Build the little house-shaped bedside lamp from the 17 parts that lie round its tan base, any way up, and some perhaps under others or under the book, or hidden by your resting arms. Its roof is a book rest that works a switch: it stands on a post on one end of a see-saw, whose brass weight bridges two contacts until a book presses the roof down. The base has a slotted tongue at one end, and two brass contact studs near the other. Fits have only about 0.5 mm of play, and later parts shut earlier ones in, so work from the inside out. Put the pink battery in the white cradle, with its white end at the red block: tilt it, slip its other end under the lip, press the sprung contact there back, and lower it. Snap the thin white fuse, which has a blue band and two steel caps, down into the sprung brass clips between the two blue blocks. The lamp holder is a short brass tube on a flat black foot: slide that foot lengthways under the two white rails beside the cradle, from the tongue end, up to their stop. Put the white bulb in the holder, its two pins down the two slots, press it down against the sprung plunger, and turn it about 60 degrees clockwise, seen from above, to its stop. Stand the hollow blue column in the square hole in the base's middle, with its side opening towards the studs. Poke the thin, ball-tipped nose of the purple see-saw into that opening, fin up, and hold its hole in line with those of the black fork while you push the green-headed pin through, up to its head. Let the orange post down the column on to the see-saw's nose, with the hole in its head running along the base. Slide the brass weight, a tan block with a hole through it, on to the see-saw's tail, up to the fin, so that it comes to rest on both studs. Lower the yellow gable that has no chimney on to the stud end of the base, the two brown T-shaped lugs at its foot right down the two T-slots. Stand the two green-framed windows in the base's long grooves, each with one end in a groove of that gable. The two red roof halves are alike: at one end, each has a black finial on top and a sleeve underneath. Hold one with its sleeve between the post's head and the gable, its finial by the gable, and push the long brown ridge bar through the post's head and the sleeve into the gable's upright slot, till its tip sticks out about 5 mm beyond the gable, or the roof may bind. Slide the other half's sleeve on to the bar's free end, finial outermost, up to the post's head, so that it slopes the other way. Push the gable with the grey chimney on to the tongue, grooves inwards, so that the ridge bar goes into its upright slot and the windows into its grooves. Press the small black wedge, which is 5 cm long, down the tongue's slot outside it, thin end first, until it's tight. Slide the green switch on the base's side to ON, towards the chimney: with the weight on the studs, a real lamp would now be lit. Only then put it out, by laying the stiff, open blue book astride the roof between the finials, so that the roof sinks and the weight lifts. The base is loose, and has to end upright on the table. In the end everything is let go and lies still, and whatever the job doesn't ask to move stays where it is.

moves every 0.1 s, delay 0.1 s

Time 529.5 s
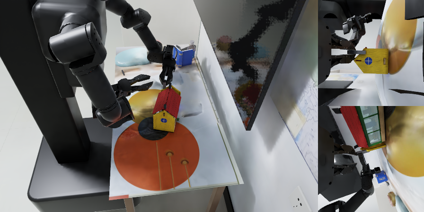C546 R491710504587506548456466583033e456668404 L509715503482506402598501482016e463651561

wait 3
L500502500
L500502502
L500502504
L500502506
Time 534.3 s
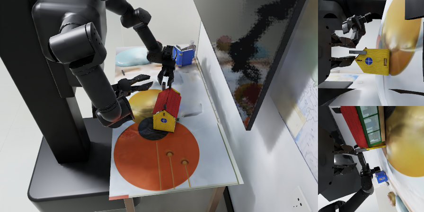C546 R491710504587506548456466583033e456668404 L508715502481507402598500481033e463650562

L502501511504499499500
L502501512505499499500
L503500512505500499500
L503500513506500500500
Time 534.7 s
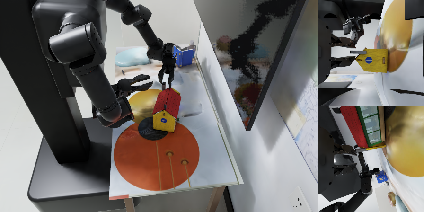C546 R491710504587506548456466583033e456668404 L509715505482512402598500481033e464647565

L503501515506499500500
L503501517508499499500
L503501516509500498500
L507509520509500498509
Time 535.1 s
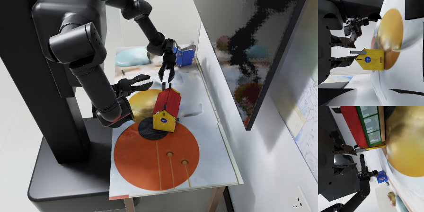C546 R491710504587506548456466583033e456668404 L510715510482522404598500481033e464642570

L510519522509499499509
L510529518513499498506
L510533513516499498500
L512532509517500497500
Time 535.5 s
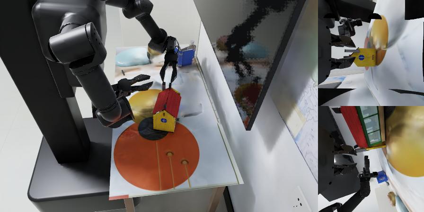C546 R491710504587506548456466583033e456668404 L513726517483540410598500482041e467639569

L513531506517500497500
L511530502517500497500
L510530498517500497500
L506516498510500498500
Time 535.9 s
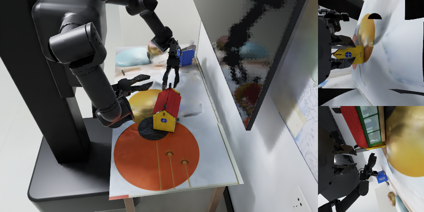C546 R491710504587506548456466583033e456668404 L518738517485560421598500482041e471635569

L504512496507500498500
L504519498510499498500
L504517494510500499500e513490493
L503509496505500500500e510493494
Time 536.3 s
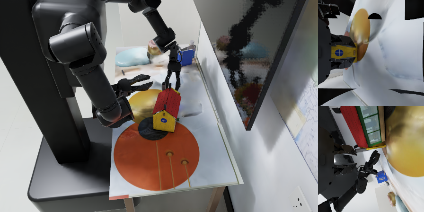C546 R491710504587506548456466583033e456668404 L520745515487570430598500482041e475632568

L500506497503500500500
L500508498504499499500
L500506494503500499500
L500505496
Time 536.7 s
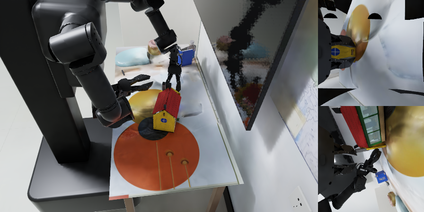C546 R491710504587506548456466583033e456668404 L520748512488574434598500482041e478630566

L501506498502500500500
L501507498503499500500
L500506497503499500500
L500504498
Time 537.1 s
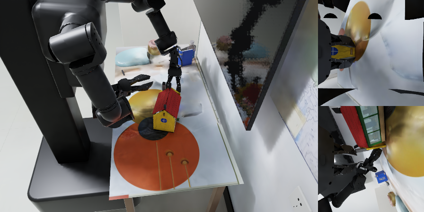C546 R491710504587506548456466583033e456668404 L520750510488575436598500482041e479630565

L501502501
L501502503
L501502504
L501502504
L501502504
L500502504
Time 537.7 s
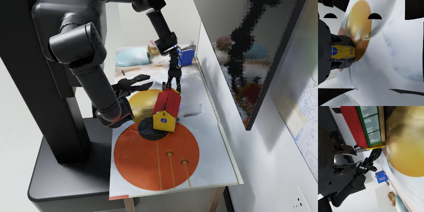C546 R491710504587506548456466583033e456668404 L520750509488576436598500482041e479630564

L500502503
L500501502
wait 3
L498501499
L497502496
L496502494
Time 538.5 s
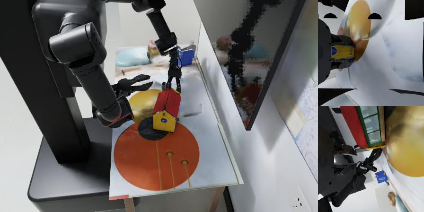C546 R491710504587506548456466583033e456668404 L520751509488576436598500482041e479630564

L497502494
L498501494
L498500495
L498500495
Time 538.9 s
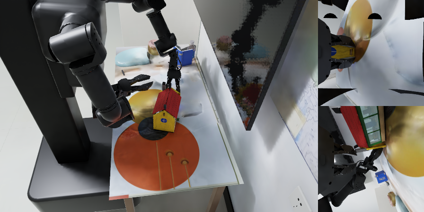C546 R491710504587506548456466583033e456668404 L519751507488576436598501482041e480630564

L499499495
L500499495
L500499495
L500499495
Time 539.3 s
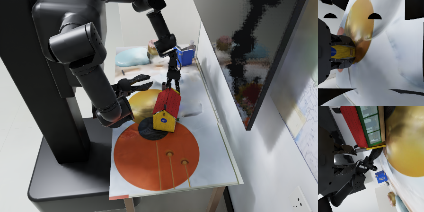C546 R491710504587506548456466583033e456668404 L518751506488576437598501483041e480630564

L499499493
L499499492
L499498490
L499498491
